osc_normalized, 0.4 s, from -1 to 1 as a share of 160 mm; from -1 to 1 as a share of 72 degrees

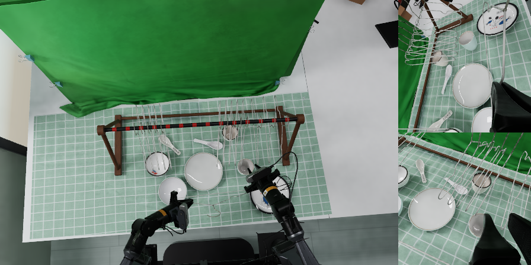R 320 -183 248, 70 27 -66, 42 -90 8, 26. L 213 75 223, 37 -71 -60, -87 -4 -50, 2. Camera 165 41 1524, 24 -2 -97, -7 -100 0

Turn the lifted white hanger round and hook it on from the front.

[-0.376, 0.201, 0.031, -0.145, -0.085, 0.461, 0.47, 0.000, 0.000, 0.000, 0.000, 0.000, 0.000, 1.00]
